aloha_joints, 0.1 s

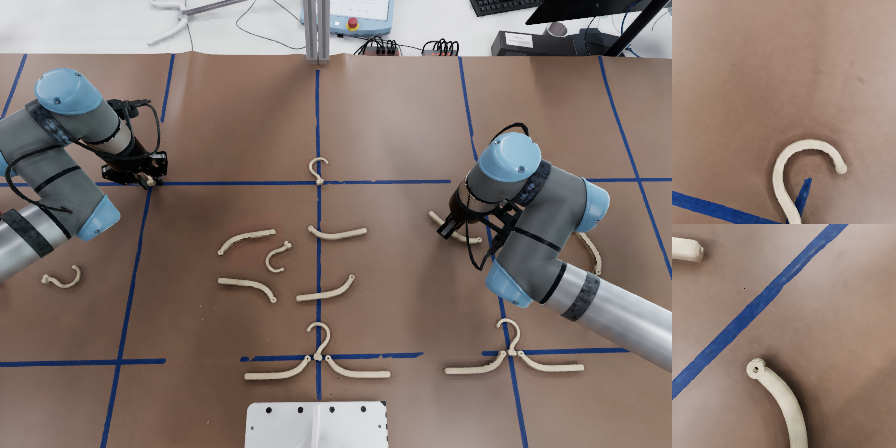R joints 40 -70 93 -77 117 -166, 472 -308 18, 0 0 -100, -70 71 0, 19. L joints -51 -119 -74 -111 -124 -66, 602 379 18, 0 0 -100, 26 -96 0, 31. Camera 190 -22 798, 36 -3 -93, -3 -100 2
[-0.892, -2.076, -1.283, -1.939, -2.161, -1.145, 0.35, 0.698, -1.217, 1.626, -1.338, 2.038, -2.889, 0.22]

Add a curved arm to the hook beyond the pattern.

[-0.904, -2.070, -1.318, -1.905, -2.167, -1.135, 0.00, 0.708, -1.220, 1.657, -1.370, 2.044, -2.898, 0.00]
